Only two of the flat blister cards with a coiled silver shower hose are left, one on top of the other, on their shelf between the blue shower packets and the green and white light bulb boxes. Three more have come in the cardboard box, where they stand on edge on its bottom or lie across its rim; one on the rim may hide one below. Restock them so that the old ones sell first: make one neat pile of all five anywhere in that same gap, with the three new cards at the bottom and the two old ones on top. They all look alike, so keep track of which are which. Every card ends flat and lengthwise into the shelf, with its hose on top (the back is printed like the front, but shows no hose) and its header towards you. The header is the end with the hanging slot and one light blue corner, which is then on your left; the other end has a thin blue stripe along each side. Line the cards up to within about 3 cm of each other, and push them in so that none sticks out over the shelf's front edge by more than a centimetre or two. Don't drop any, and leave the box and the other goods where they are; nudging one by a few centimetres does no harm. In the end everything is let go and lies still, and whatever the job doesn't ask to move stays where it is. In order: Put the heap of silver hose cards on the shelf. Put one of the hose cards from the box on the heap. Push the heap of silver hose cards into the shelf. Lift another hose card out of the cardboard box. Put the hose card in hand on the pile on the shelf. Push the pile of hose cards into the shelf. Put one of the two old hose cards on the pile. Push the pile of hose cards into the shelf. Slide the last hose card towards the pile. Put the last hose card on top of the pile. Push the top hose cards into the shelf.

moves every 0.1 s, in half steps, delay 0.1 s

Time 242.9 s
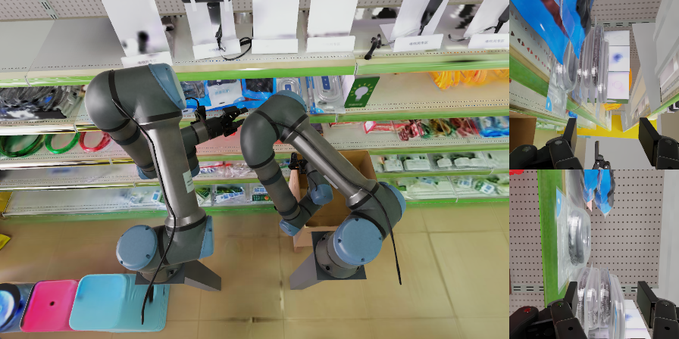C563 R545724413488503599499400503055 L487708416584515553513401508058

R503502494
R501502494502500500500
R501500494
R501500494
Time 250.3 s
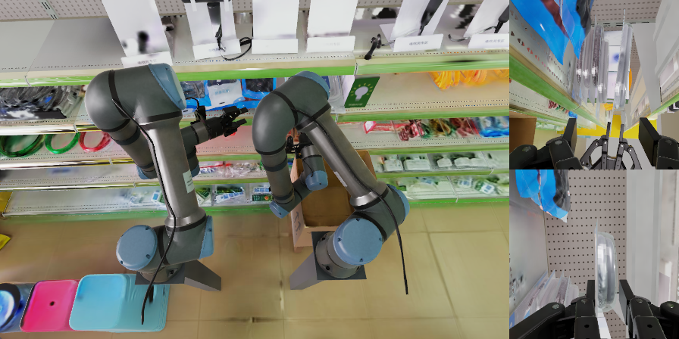C563 R541706423488491599502400491023 L487708416584515553513401508058

R528494488494498497490
R530494488494496497490
R528494488495498495490
R524494489494498497490
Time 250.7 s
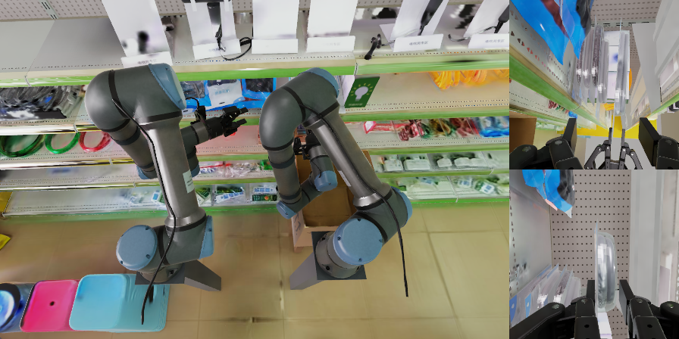C563 R547705421486495599500400495023 L487708416584515553513401508058

R523494493
R527492496496498499490
R533492496
R531490496
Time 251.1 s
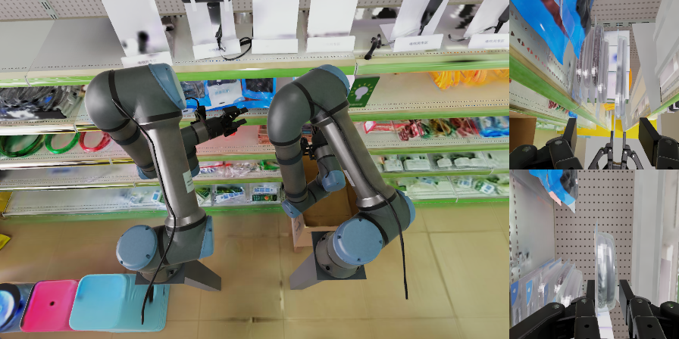C563 R551704419486497599498400497023 L487708416584515553513401508058

R531492496498498500490
R531490496
R533492496496498499490
R525494497
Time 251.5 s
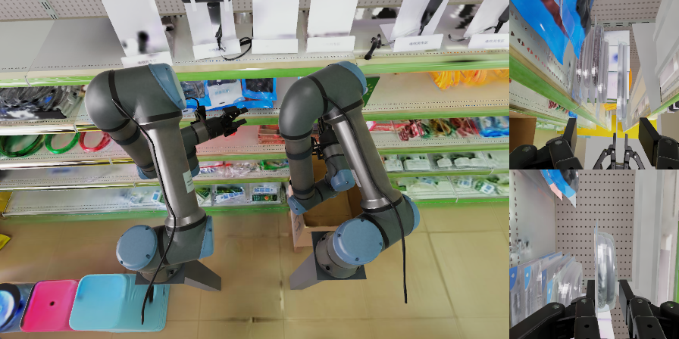C563 R557703419484499599498400499023 L487708416584515553513401508058

R526496501
R526500505
R531500510500502502490
R529500510
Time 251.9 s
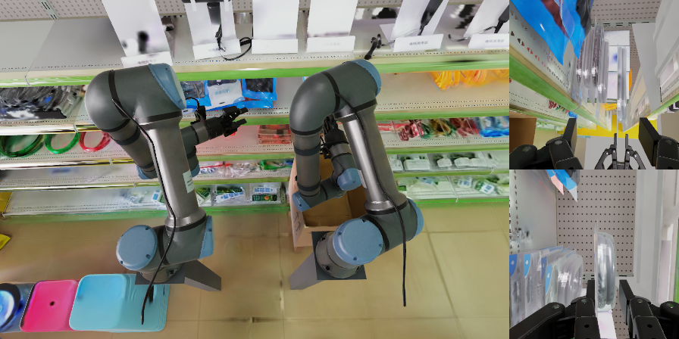C563 R562703419484501599498400500023 L487708416584515553513401508058

R527500510
R525500507
R521500507
R519498507
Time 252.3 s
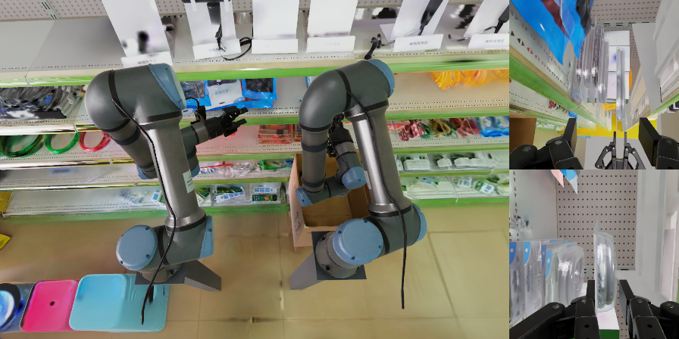C563 R567703420485501599499400501023 L487708416584515553513401508058

R517498506500502502490
R513498506
R509502505
R507504507
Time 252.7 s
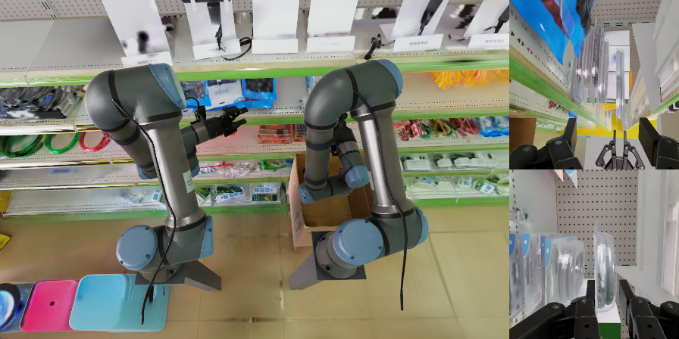C563 R570703421486501599499400501023 L487708416584515553513401508058

R507506509
R507508509
R505506507
R503506504
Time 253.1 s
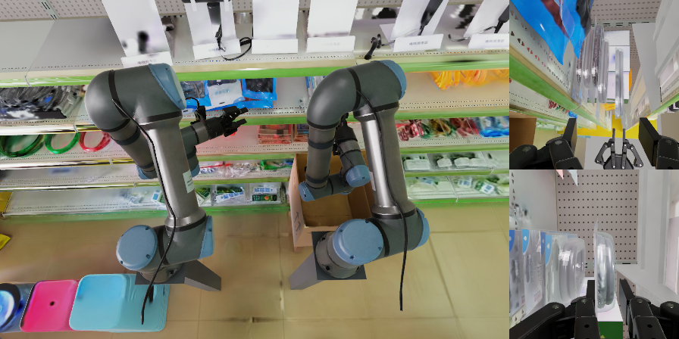C563 R572704423486501599499400501023 L487708416584515553513401508058

R503506504
R505506505
R503506504
R503504504
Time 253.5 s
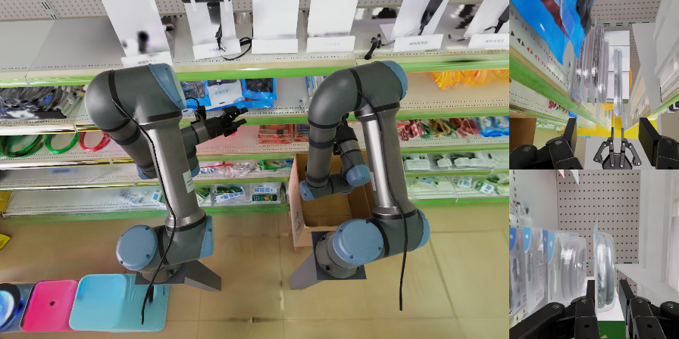C563 R572705424486501599499400501023 L487708416584515553513401508058

R501504504
R503504504
R503504504
R503504504
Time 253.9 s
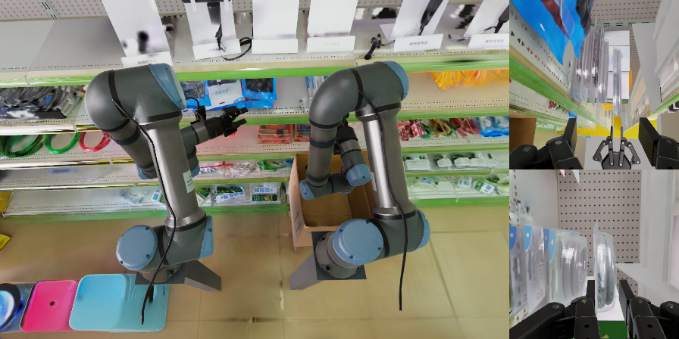C563 R573706424486501599500400501023 L487708416584515553513401508058

R504504503
R502504502
R504504503502502500490
R501504504
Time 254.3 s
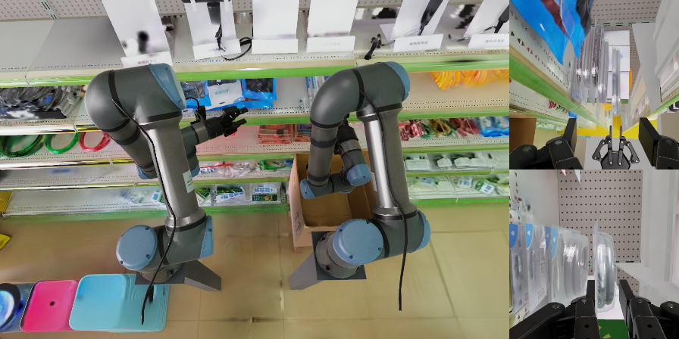C563 R573706425486501599500400501023 L487708416584515553513401508058

R503504504
hold
hold
hold
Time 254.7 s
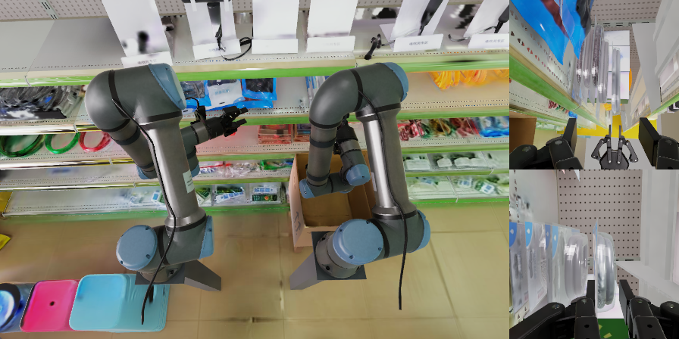C563 R574707425487500599500400500023 L487708416584515553513401508058

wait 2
R500512500
R500524500
R500532500
R500530500
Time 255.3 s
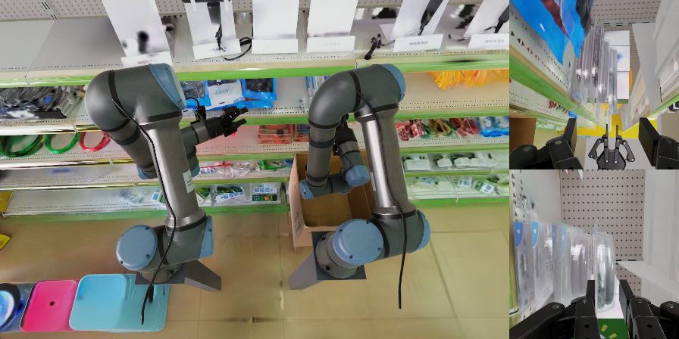C563 R574710425487500599500400500023 L487708416584515553513401508058

R500518500500500500522
R500506500500500500522
R500500500500500500522
R500500500500500500514
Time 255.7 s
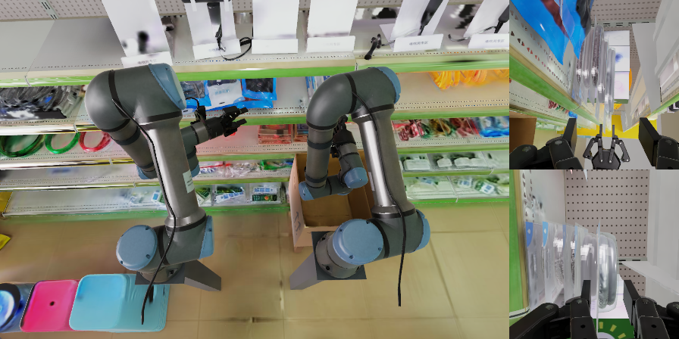C563 R574713426487500599500400500031 L487708416584515553513401508058

hold
hold
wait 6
R500500512
R499500524
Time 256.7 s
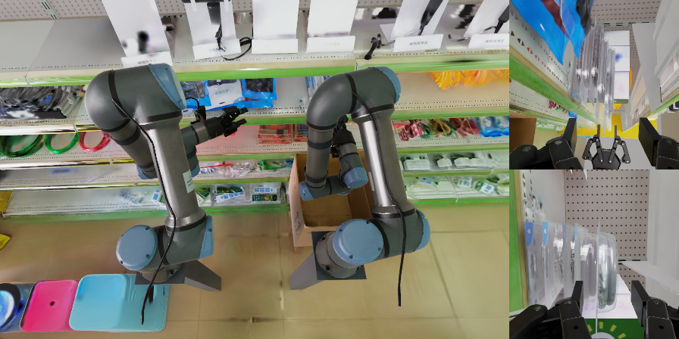C563 R574713426487500599500400500045 L487708416584515553513401508058

R500498532
R498496532
R500496532
R498498528
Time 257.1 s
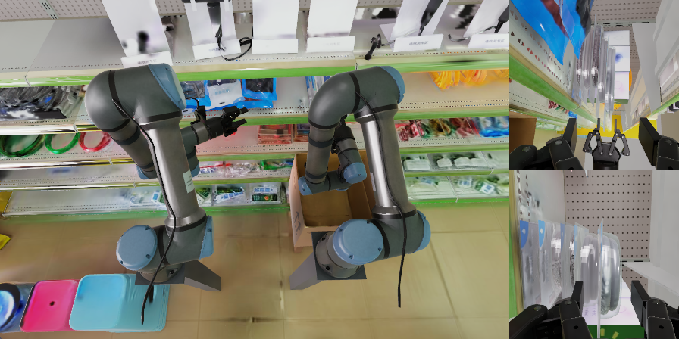C563 R574713430487500599500400500045 L487708416584515553513401508058

R500498528
R498498528
R500498532
R498498532
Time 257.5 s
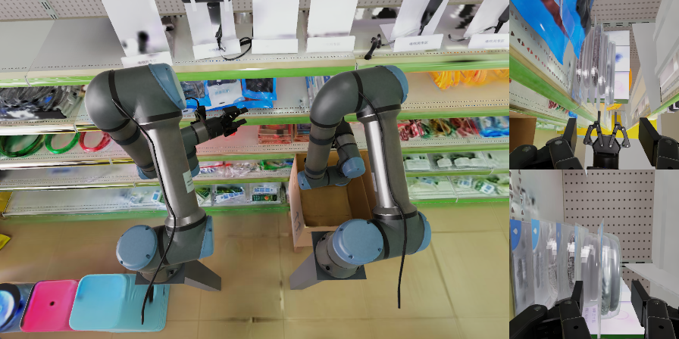C563 R573713436487500599500400500045 L487708416584515553513401508058

R499498534
R498496528
R499496504
R501496480
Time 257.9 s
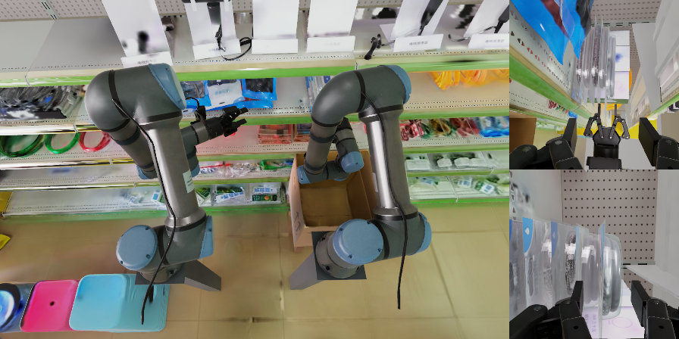C563 R573713442487500599500400500045 L487708416584515553513401508058

R501498466
R502500468
R500502468
R502500468
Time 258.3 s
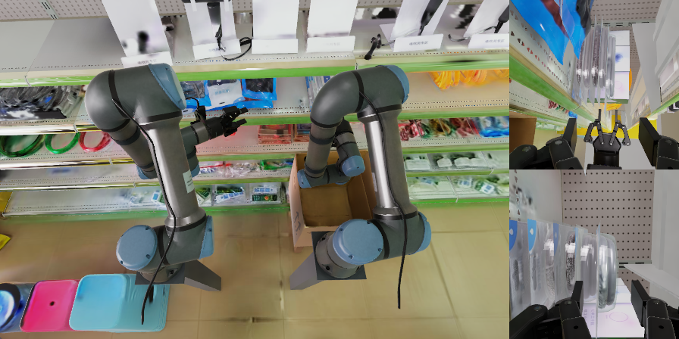C563 R573712437487500599500400500045 L487708416584515553513401508058

R499502474
R501496476
R499490474
R502484470
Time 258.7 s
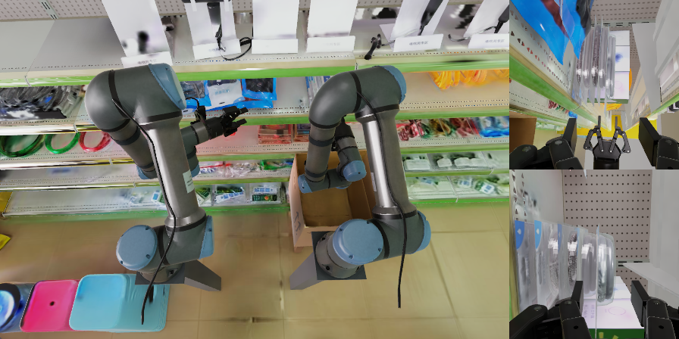C563 R574712432487500599500400500045 L487708416584515553513401508058

R500482470
R500488482
R500486500
R500480518
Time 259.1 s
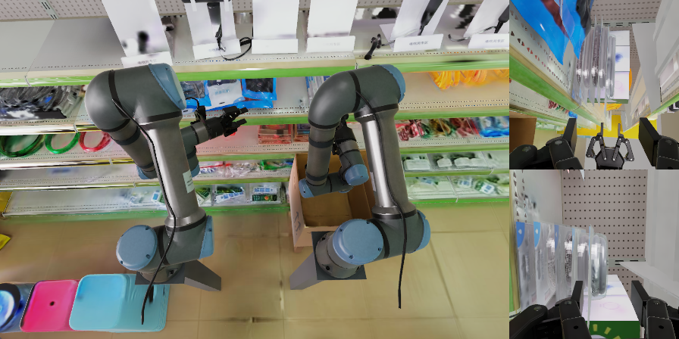C563 R574710427487500599500400500045 L487708416584515553513401508058

R499474524
R499482526
R500492528
R500498532
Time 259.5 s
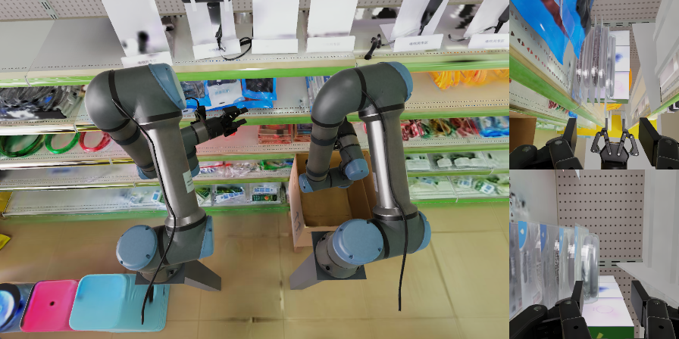C563 R574707431487500599500400500045 L487708416584515553513401508058

R500498532
R498498532
R498498532
R497498534
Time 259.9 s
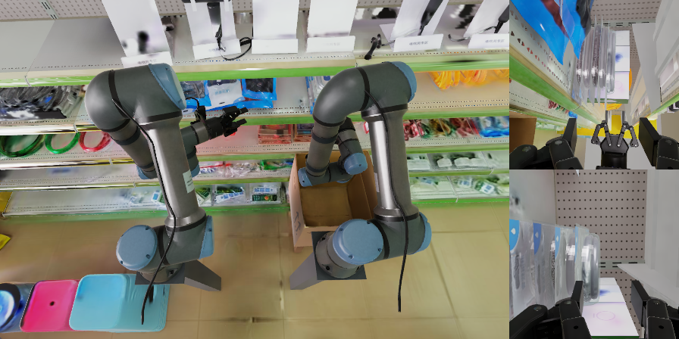C563 R573707437487500599500400500045 L487708416584515553513401508058

R500496532
R501494508
R502490486
R500488470
